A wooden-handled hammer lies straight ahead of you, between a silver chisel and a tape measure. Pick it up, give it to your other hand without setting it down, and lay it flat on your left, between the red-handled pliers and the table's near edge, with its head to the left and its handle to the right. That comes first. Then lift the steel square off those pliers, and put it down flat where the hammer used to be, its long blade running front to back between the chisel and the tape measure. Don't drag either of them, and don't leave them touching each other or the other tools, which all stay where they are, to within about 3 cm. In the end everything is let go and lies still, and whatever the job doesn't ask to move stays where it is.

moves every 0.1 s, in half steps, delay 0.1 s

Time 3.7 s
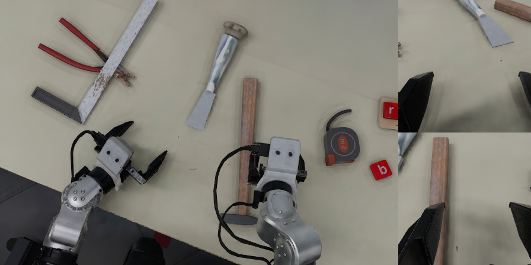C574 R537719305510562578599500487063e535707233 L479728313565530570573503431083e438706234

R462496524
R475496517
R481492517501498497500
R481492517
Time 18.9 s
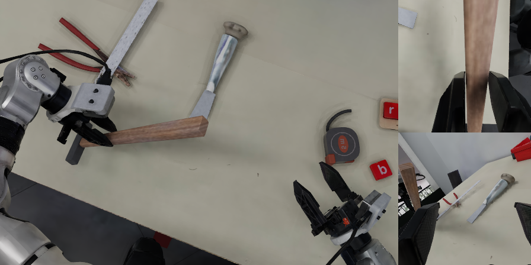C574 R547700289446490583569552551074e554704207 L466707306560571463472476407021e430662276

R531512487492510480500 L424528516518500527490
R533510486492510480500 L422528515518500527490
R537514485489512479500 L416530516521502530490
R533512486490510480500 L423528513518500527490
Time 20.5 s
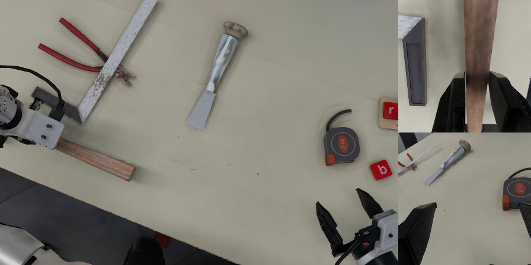C574 R561708280462529588591528531081e560696197 L428726312514599494459500409021e427664272

R530504490494508485500 L450528499503494512490
R528502490495508487500 L452522498503492512490
R526500494496508491500 L455516495503492512490
R525500492498508490500 L459516495500492511490
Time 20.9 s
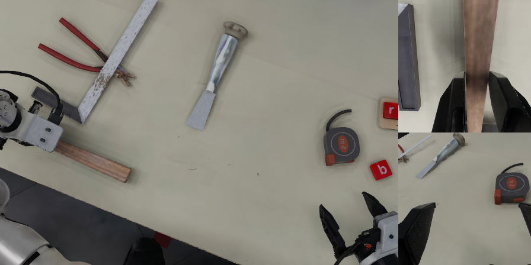C574 R563709279465534587593523529082e560695196 L426731313513599495458501409021e428668274

R527502491498508490500 L463518494500492511490
R527502491497508488500 L463518494500492511490
R527498493498508490500 L463516494500492511490
R526498494498506490500 L463514494500492511490
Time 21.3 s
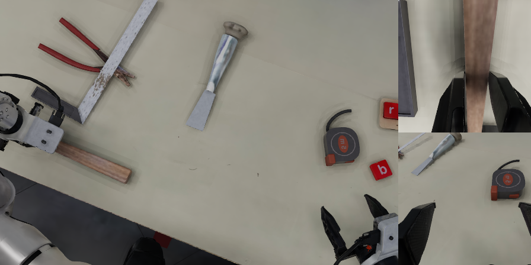C574 R564710278467536587594521527082e560695195 L425733313513599496458502409021e429670274

R524498494499506492500 L463508494500492511490
R520498496500506494500 L466508492498492512490
R520498496500506496500 L466508490498490512490
R520498496500506496500 L468508490498490510490
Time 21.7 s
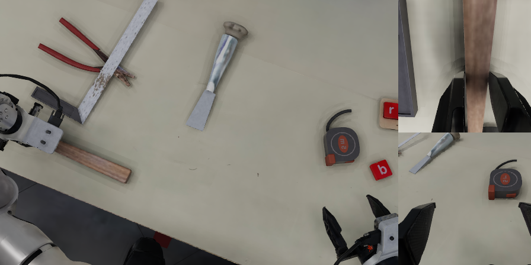C574 R564710278468537587594520527082e561694195 L425734313514599496457503410021e430671275

R520498496500506496500 L468508491498492510490
R516498498 L468508491498492510490
R510498498 L476506490497494508490
R506500498 L483506490496496506490
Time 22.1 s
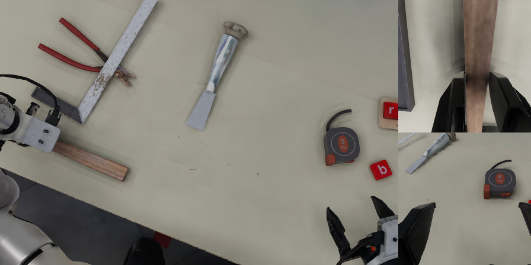C574 R566709278470537588595518525082e561694195 L423734314512599498459503409021e430671275

R502500499 L485506491496498506490
L485506491496498506490
L487506490496498506490
L487506490496498506490
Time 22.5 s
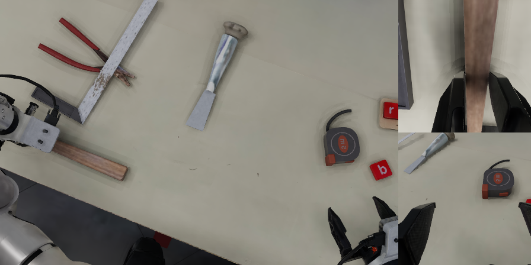C574 R567709278471537588595518524082e561694195 L423734314512599498460503408021e430671275

L489506489495498504490
L489506489495498504490
L487506490495498504490
L490506491
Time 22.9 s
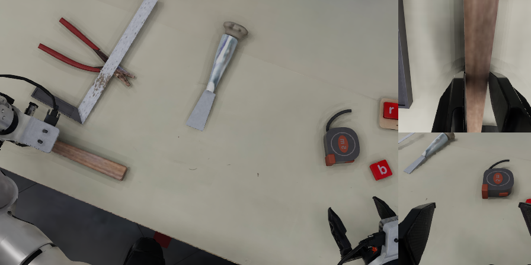C574 R567710278471537588595518524082e561694195 L423734314512599498460503408021e430671275

L490506491
L492506490
L494506492
L494506492
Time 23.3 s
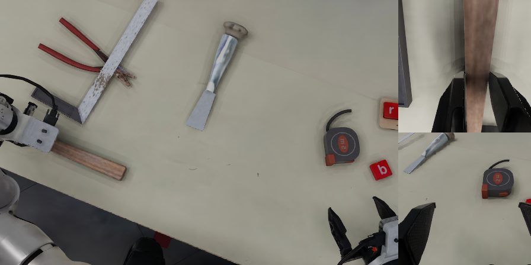C574 R567710278471537588595518524082e561694195 L422734314511599498460503408021e430671275

L494506492
L494506490
L494506492
L494506492
L494506492
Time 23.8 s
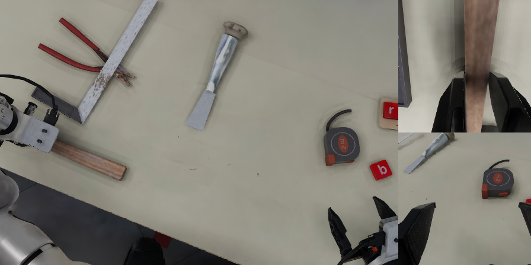C574 R567710278471537588595518524082e561694195 L422734314511599498461503408021e430671275

L494506492
L494506492497500503521
L494506492497500503521
L496504491496502502516
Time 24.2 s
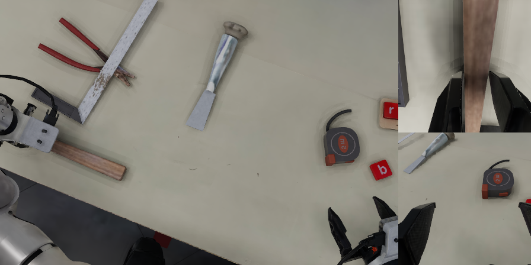C574 R567709278471537588595518524082e561694195 L422735314510599498462502408031e430671275

L500500496
hold
hold
hold
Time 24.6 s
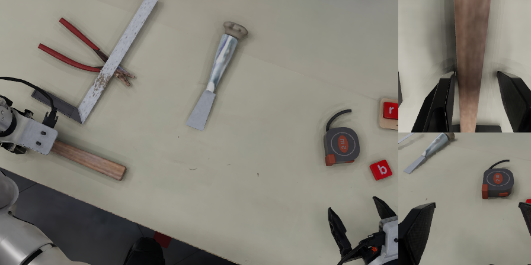C574 R567709278471537588595518524082e561694195 L421735313509600496461500408040e430671275

L503486503501498497500
L505472502
L513450510504486490507
L518430518508476484507
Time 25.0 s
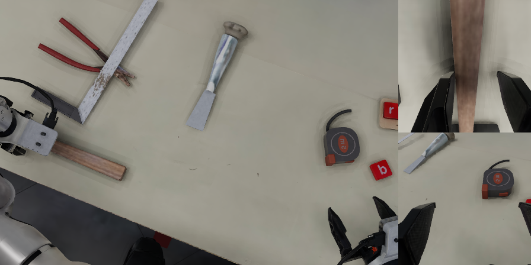C574 R567709278471537588595518524082e561694195 L421733311509599494462498408041e428669274

L533442527514468477506
L539462527513466475500
L544476527514464472505
L541478531514462472500
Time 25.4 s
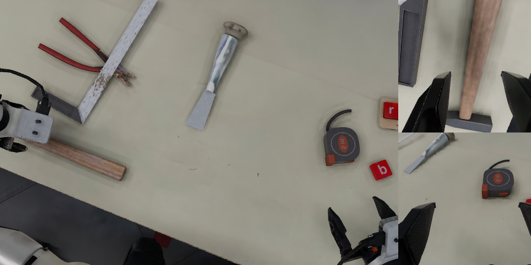C574 R567709278471537588595518524082e561694195 L424726313519598500479504402049e425663270

L539478531514460472505
L539478531514460472500
L536476530514460472500
L537476532514462472500
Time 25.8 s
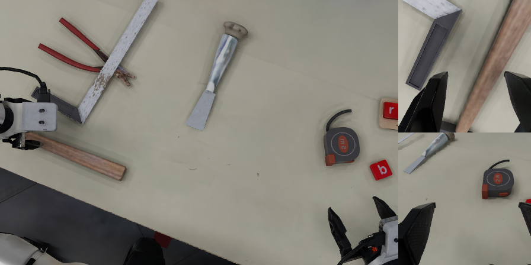C574 R567709278471537588595518524082e561694195 L430724316531594510502510401054e424661268

L535476533514462472500
L533476534515462474500
L531478533515460474505
L529480533515460474505
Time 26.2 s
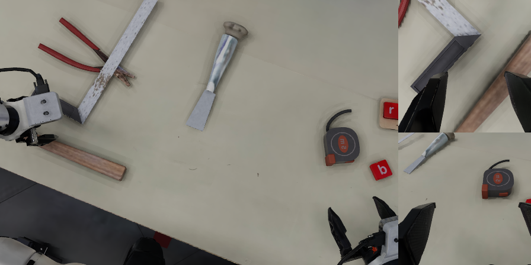C574 R567709278471537588595518524082e561694195 L436723320540589523526513404055e423659266

L527480534515462474500
L526480537515462474500
L523480536515462474500
L522478536515460474500
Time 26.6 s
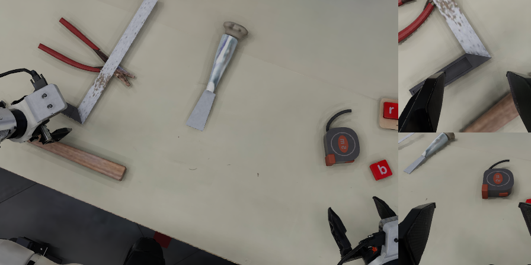C574 R567709278471537588595518524082e561694195 L440723323545581537549512414059e422658265

L522478536515460474500
L523478536515462474500
L523478534513462475506
L523478534514466477506
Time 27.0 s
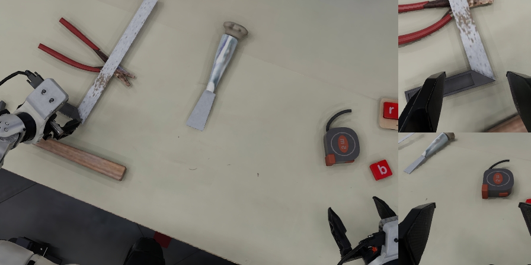C574 R567709278471537588595518524082e561694195 L443723327545573551569509428060e422658265

L519478529512474482500
L515480526511478485500
L517480525510480483500
L519482525512478482500
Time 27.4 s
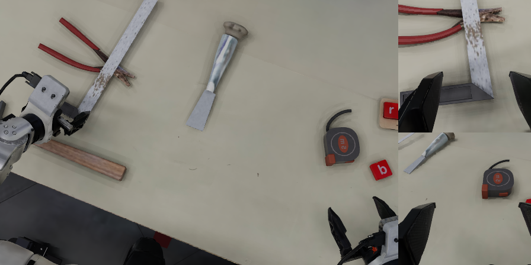C574 R567709278471537588595518524082e561694195 L445722330542567561580504440064e422659265

L516482522510484487500
L515480520510486487500
L513480521510486487500
L512480519509490490500
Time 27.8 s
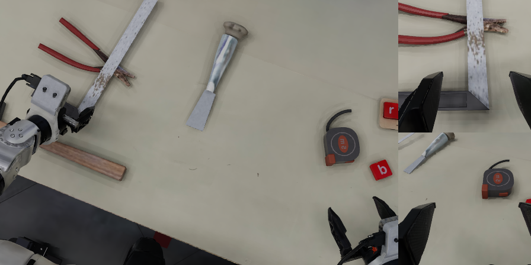C574 R567709278471537588595518524082e561694195 L446722331540563567586500449064e422659265

L509482516507496495500
L506482515506498498500
L506482515507500497500
L508482514507500497500
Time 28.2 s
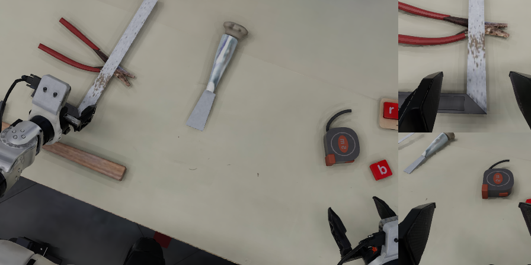C574 R567709278471537588595518524082e561694195 L447722332539562568587499451064e422660265

L506480515507500497500
L502486510
L501490508
L500492504
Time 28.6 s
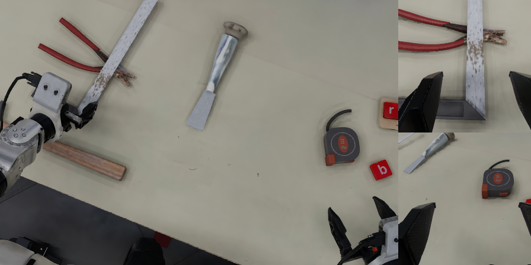C574 R567709278471537588595518524082e561694195 L448720333540560569587499451064e422660265

L499496503
hold
hold
L505512507500500500492
L510524513500500500492
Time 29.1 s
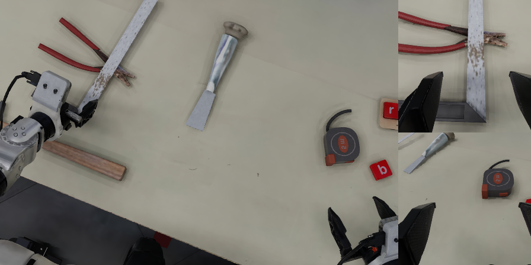C574 R567709278471537588595518524082e561694195 L448720333540559570587499451063e422661265

L511538521500502500488
L510540520501502502492
L508536518
L506530515
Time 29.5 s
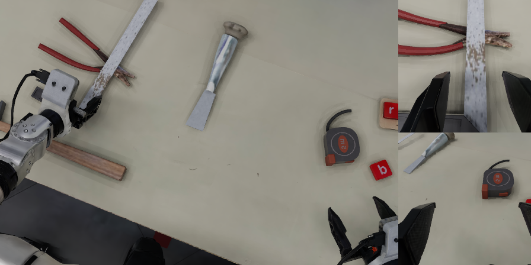C574 R567709278471537588595518524082e561694195 L450726337540559570587498451050e423666268

L505526511
L502518506
L503516503
L506518504
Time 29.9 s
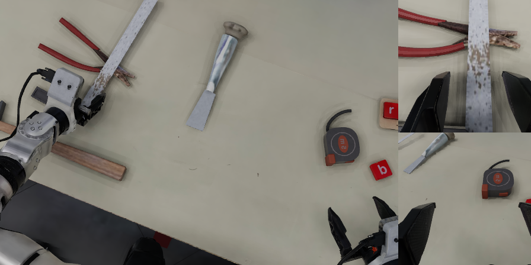C574 R567709278471537588595518524082e561694195 L451729339540558571588498452050e425671269

L508520503499504503500
L506520504
L506520504
L505516502
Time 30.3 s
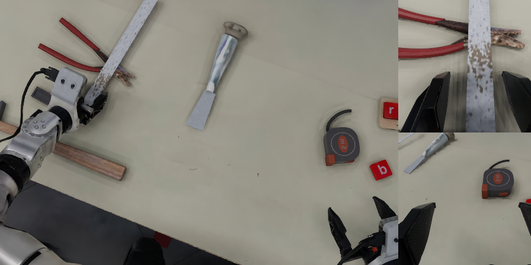C574 R567709278471537588595518524082e561694195 L452731340540559571587499451050e426673270

L504510498
L505508496
L507508495498504501460
L507506495498504501460
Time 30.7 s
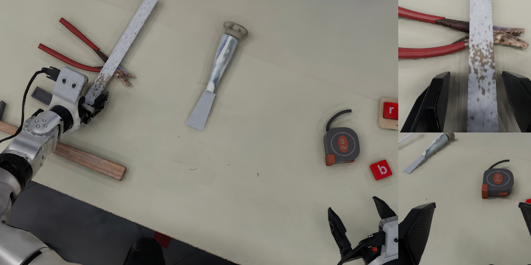C574 R567709278471537588595518524082e561694195 L452732341540559571587499452043e427674271

L505506496498502501464
L503506497498502501476
L503504497498502501476
L503504497498502501476
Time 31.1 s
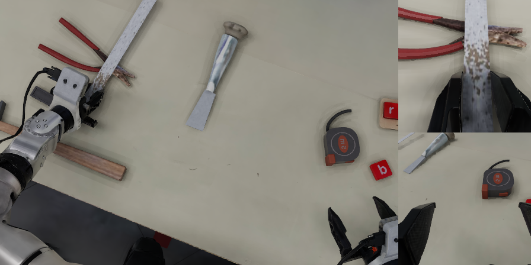C574 R567709278471537588595518524082e561694195 L452733341540559570587499451025e427674271

L500504496
L501504497
L501504497
L499504498
L501504497
L501504497
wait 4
L501484497
L503466497
L522436484
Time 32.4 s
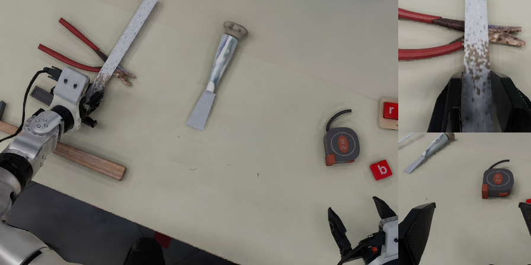C574 R567709278471537588595518524082e561694195 L452732340540560569586499450025e426673271

L540408481505498496490
L564414478510498494490
L580438473510500492490
L580454469508500492490
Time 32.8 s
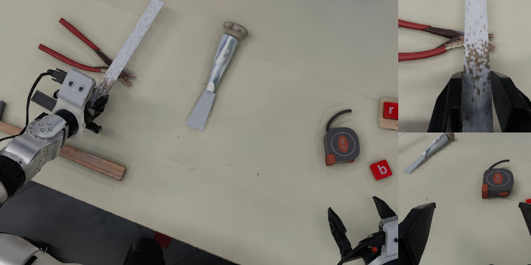C574 R567709278471537588595518524082e561694195 L458724333539563567586500450025e424664268

L575460471510498494490
L575466471511498495490
L576472470510498494490
L556474483510500494490
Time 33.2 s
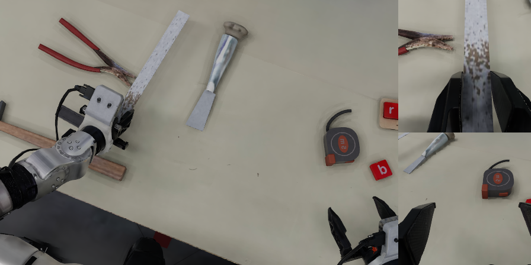C574 R567709278471537588595518524082e561694195 L470722325539563567586499450025e424664268

L554474484511500495490
L560474482511498495490
L580476469510500494490
L554474484511500495490
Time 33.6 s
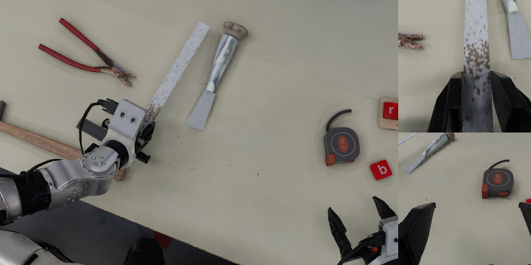C574 R567709278471537588595518524082e561694195 L480722319540562568586499450025e425668270

L551474483509500496490
L556476479509498496490
L576478464508500492490
L550480479507498497490
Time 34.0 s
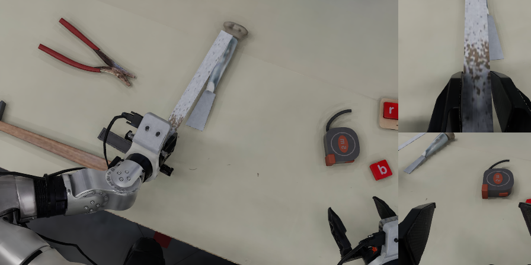C574 R567709278471537588595518524082e561694195 L491722314541561568586500449025e429674273

L545482479507498497490
L555484475507498497490e537548511
L575484460506502493490e553560513
L547480483508498494490
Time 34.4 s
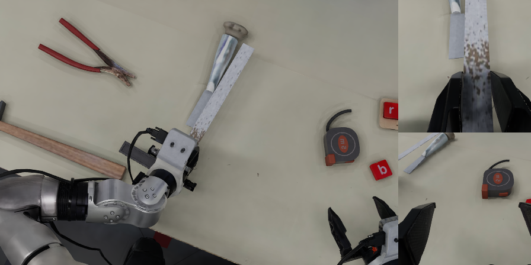C574 R567709278471537588595518524082e561694195 L501722307541561568586500448025e435682276

L544478486509496496490
L554480478509496496490
L572486464504498494490
L544488480505496496490
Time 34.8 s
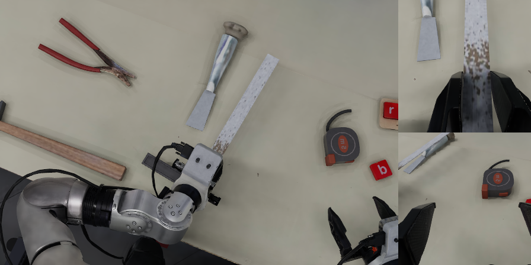C574 R567709278471537588595518524082e561694195 L511721301542559569585500448025e444690277

L540496481504494498490
L546504475502490499490
L561506464501492497490
L536502483503492497490
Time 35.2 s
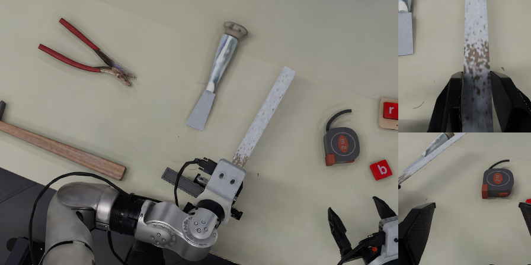C574 R567709278471537588595518524082e561694195 L520723295540560569586500449025e455696276

L519510494502488499490e530522479
L515516494497488499490e524524475
L520520490495488498490
L514512498498488496490
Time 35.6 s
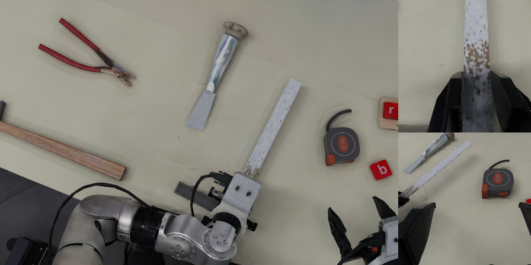C574 R567709278471537588595518524082e561694195 L524728291536562570588502453025e462700272

L512510497498488496490
L510506498500490496490
L507506497498492496490
L506506498498494496490
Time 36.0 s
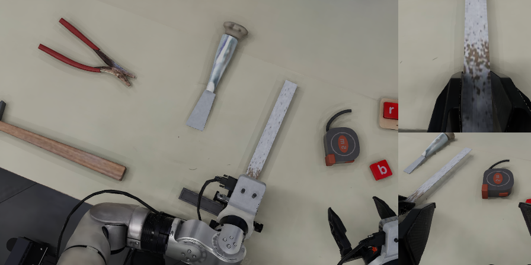C574 R567709278471537588595518524082e561694195 L525731290531563571591502458025e465703269

L506506498498494496490e503514477
L506506498500494494490e503516475
L505498502500494494490
L505492507502496495490
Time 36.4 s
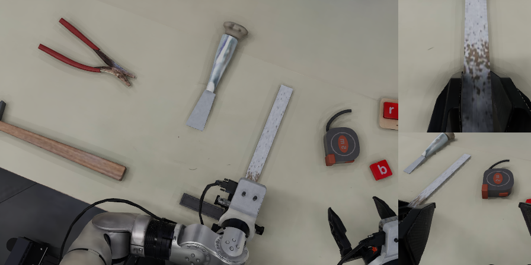C574 R567709278471537588595518524082e561694195 L525734289529565571592502461025e465705266

L505492502
L504492500
L504492500
L504492500
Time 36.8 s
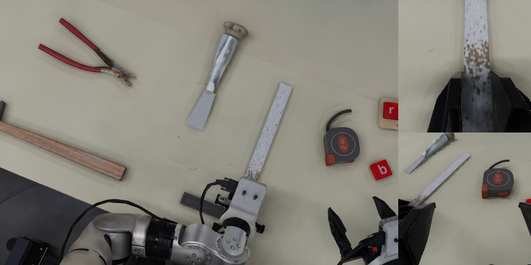C574 R567709278471537588595518524082e561694195 L526734290528564571592502462025e466705266

L504492500
L504492500
L504494500
L504494500
L503496501
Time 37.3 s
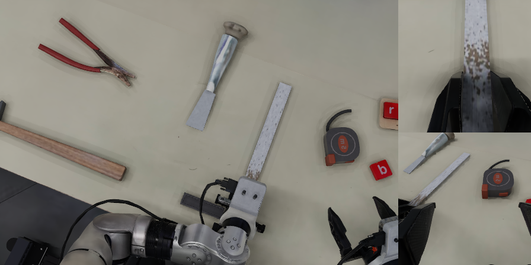C574 R567709278471537588595518524082e561694195 L526734290528564571593501462025e466705266

hold
hold
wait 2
L500500500500500500518
L500500500500500500518
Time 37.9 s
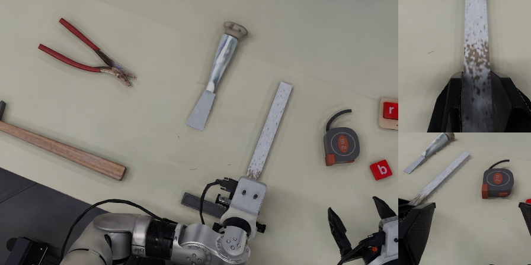C574 R567709278471537588595518524082e561694195 L526733290529564571593501462026e466705266

L500500500500500500515
hold
hold
hold
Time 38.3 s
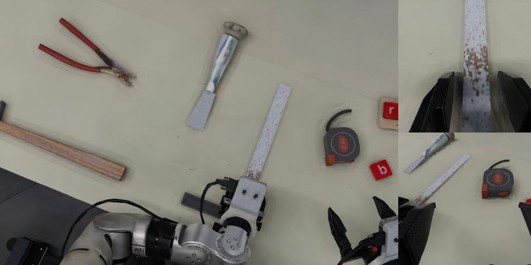C574 R567709278471537588595518524082e561694195 L526733290529563572593500462042e466705266

hold
L496484502502504499513
L495464504504508498513
L482432518509514496522
L465412532512518493517
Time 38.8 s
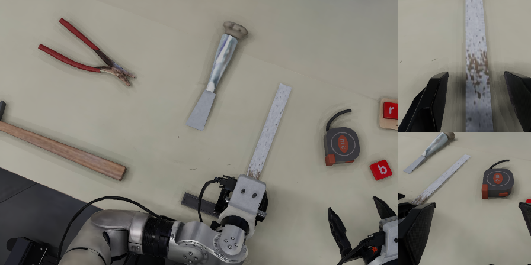C574 R567709278471537588595518524082e561694195 L525729291532562572591500459057e463703268

L447404546516520491520e423466534
L444404547515522489513e412458528
L453424539511518489507
L466442527508514492500
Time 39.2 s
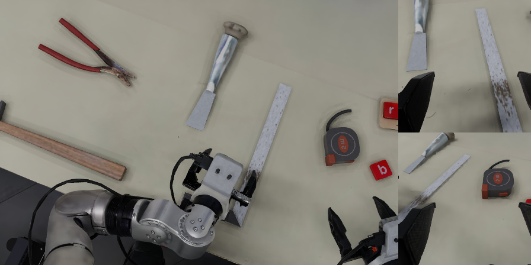C574 R567709278471537588595518524082e561694195 L516713300542552574587502450081e452697274

L488468512503508492500
L493488505
L499498503
L496500506
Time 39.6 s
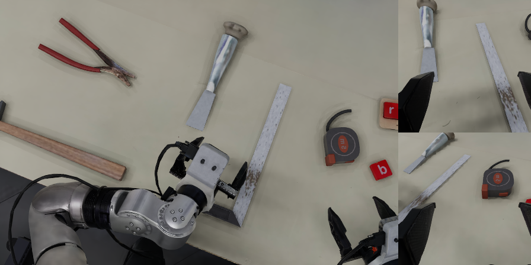C574 R567709278471537588595518524082e561694195 L514708301548549573584500445081e446693275

L494498507
L494498507
L495500504
L497502503
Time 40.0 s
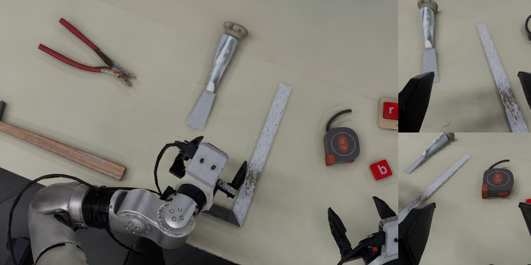C574 R567709278471537588595518524082e561694195 L513707302548549573584500446081e446693275

hold
hold
hold
hold
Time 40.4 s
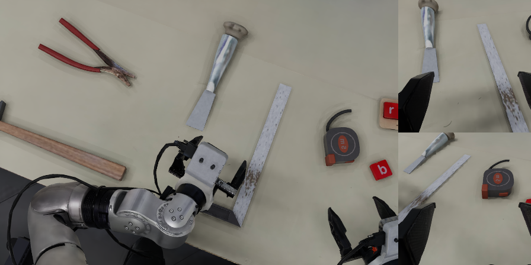C574 R567709278471537588595518524082e561694195 L513708302547549573584500446081e446693275

hold
hold
hold
hold
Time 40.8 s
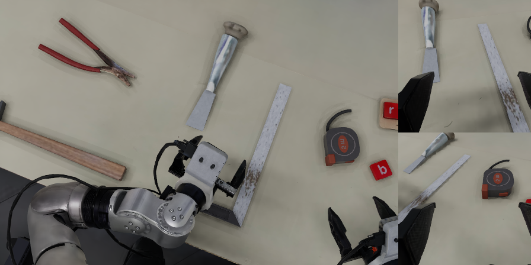C574 R567709278471537588595518524082e561694195 L513708302547549573584500446081e445693275

hold
hold
hold
hold
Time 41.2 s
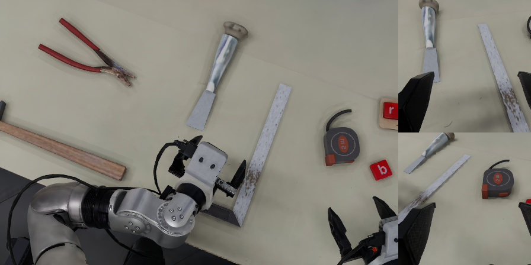C574 R567709278471537588595518524082e561694195 L513708302547549573584500446081e445693275

done
